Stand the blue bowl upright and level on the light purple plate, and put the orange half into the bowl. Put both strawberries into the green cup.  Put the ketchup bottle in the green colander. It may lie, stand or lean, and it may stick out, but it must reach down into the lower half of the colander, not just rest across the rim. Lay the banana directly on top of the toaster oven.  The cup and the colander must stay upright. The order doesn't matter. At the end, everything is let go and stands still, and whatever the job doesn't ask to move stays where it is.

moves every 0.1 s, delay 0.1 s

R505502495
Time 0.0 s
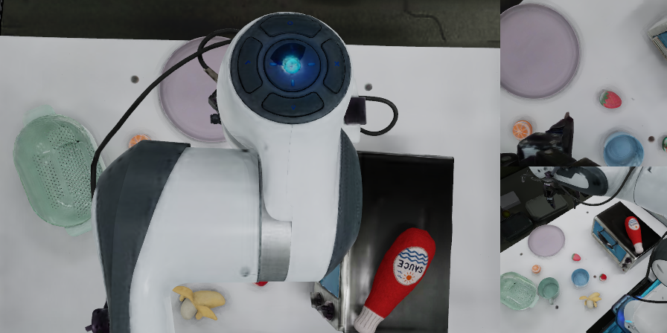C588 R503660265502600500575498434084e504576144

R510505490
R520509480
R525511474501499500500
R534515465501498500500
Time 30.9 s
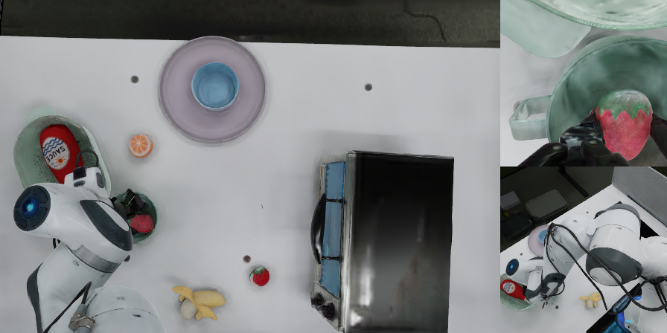C588 R438757226518598490550500587040e484597177

hold
R500501500500500500514
R500500500500500500510
R500499500500500500510
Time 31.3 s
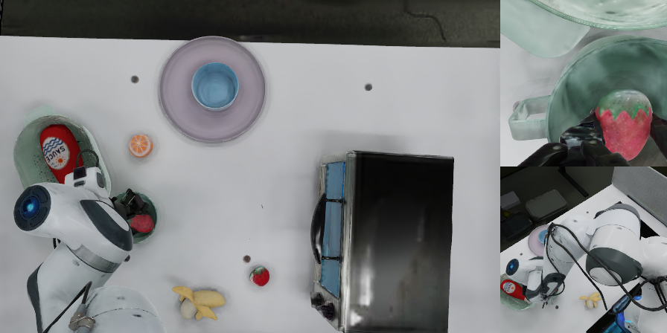C588 R438757226518598490550500587046e484597176

R500498501500500500505
R498490501
R497482502
R495468501
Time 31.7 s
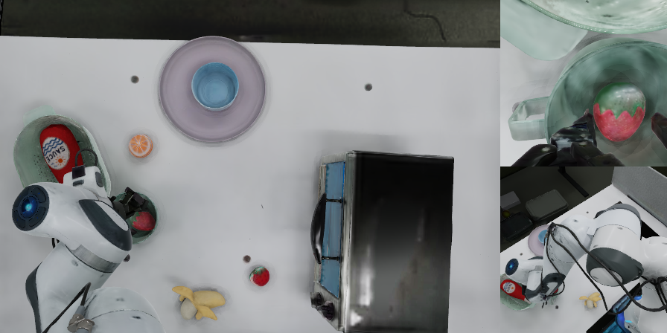C588 R438755227518598491550499587051e484596175

R494461501
R502464487500506499506
R510472473500511499506
R516484463502520499505
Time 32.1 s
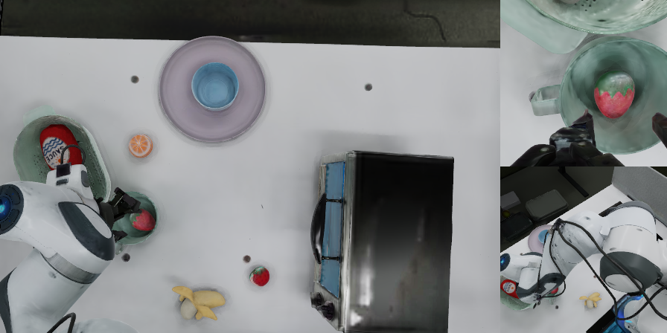C588 R437741225519598490555498583054e486589167

R516489465504528499500
R517494465504530498500
R517495465503531497500
R517495466503531497500
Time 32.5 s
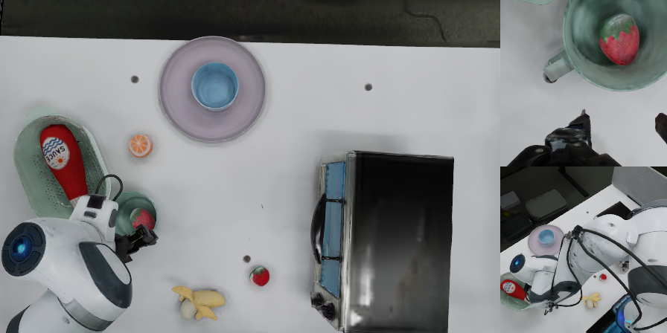C588 R446736209517598487587491548057e490581152

R516495465504531497500
R517497464504531497500
R518497464504531496500
R517498465503531496500
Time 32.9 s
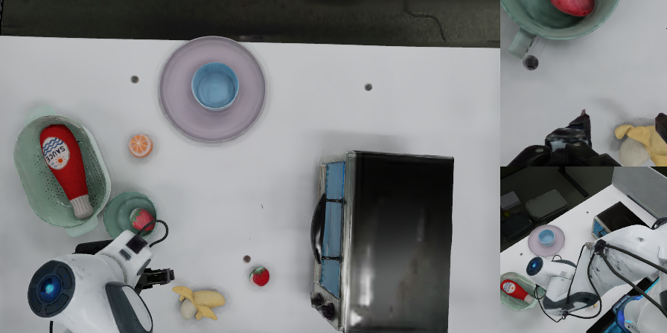C588 R454735195516598485599484501057e492576138

R516499465503531496500
R515502468503528497500
R514503472503525497500
R512507475502519497500
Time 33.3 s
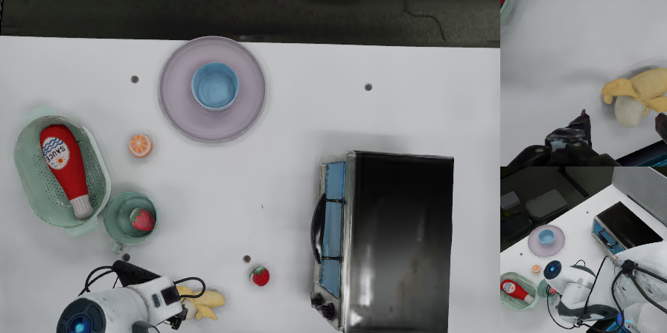C588 R460735183514597483591480463057e495574126

R511509476502515498500
R507511483501509499500
R505511490
R500506497
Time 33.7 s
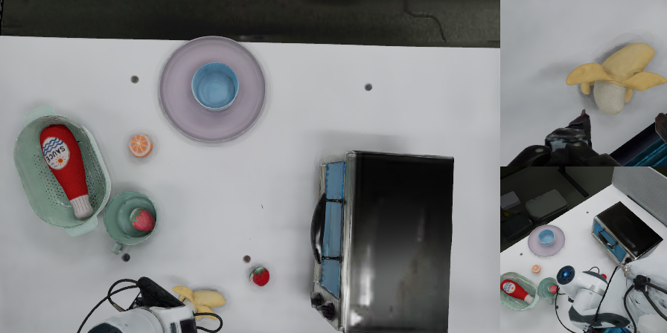C588 R465739175514597482582478447057e495574121

R500503499
hold
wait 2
R501507499
R502514498
